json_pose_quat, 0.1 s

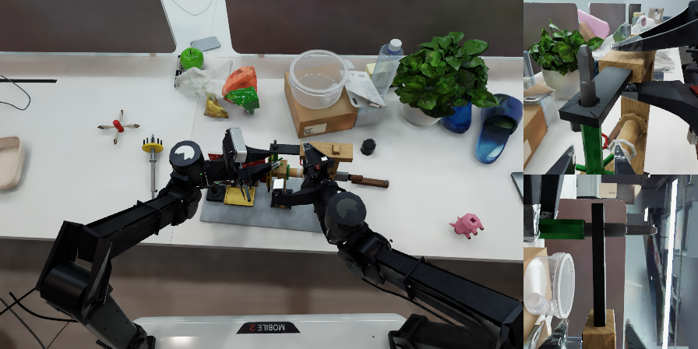R 355 -88 266, 96 27 -1, 1 -1 100, 35. L 365 -16 231, 24 -97 -2, -97 -24 1, 24. Camera -20 -14 863, 48 3 -88, -2 -100 -4
{"right": {"position": [0.355, -0.088, 0.266], "rotation": [0.423, 0.432, 0.562, 0.564], "gripper": 0.035}, "left": {"position": [0.365, -0.016, 0.231], "rotation": [0.436, 0.562, -0.438, 0.549], "gripper": 0.024}}

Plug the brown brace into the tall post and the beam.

{"right": {"position": [0.355, -0.088, 0.268], "rotation": [0.424, 0.430, 0.560, 0.567], "gripper": 0.036}, "left": {"position": [0.365, -0.016, 0.232], "rotation": [0.436, 0.561, -0.437, 0.552], "gripper": 0.026}}
